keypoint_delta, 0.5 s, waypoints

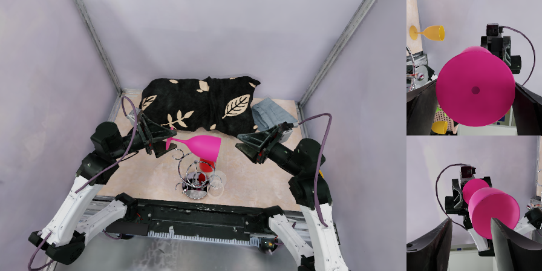R 126 556 336, -74 5 67, 4 100 -4, 44. L -98 580 357, 88 7 47, 10 -99 -3, 77. Camera 1000, 1 84 54, 100 -1 0

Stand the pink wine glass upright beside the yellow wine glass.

R492498505505485499498486503 L507497516495497496512467494
